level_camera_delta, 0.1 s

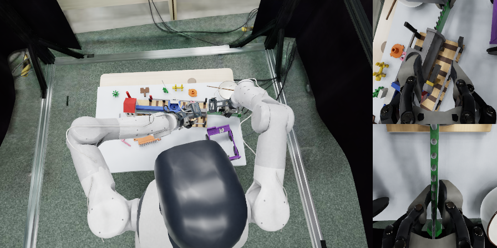R 199 1200 486, -31 95 -4, 4 6 100, 9. L 43 1127 443, 65 63 43, 34 27 -90, 43. Camera 1235, 0 94 34, 100 0 0

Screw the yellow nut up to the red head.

R493500500500500500491 L500500500500500500501
